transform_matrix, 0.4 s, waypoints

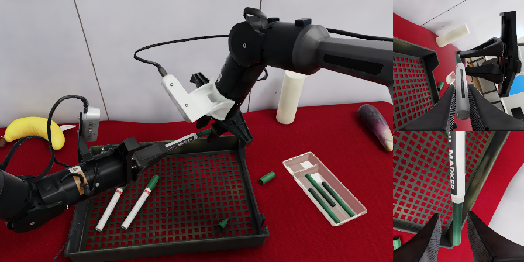R 417 -37 161, 22 29 -93, 81 48 34, 28. L 366 59 167, 54 -83 -16, -27 -35 90, 13. Camera -16 6 570, 73 -4 -69, -8 -100 -3
right matrix: -0.546 0.809 0.218 0.417 0.828 0.480 0.290 -0.037 0.130 0.338 -0.932 0.161; gripper: 0.028
left matrix: 0.800 -0.270 0.536 0.366 0.436 -0.352 -0.828 0.059 0.412 0.896 -0.164 0.167; gripper: 0.013

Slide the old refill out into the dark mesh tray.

right matrix: -0.545 0.806 0.229 0.423 0.827 0.473 0.305 -0.033 0.138 0.356 -0.924 0.157
left matrix: 0.799 -0.271 0.536 0.366 0.436 -0.352 -0.828 0.059 0.413 0.896 -0.163 0.167; gripper: 0.000
